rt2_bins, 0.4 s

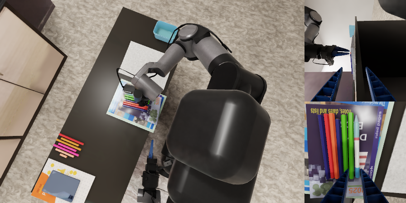R 287 -146 51, 9 1 -100, 15 -99 0, 24. L 158 68 4, 29 -96 0, 0 0 -100, 50. Camera 179 14 984, 7 -16 -98, -93 -37 0

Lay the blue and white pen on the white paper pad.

0 129 121 125 128 128 128 194 128 128 128 128 128 128 126
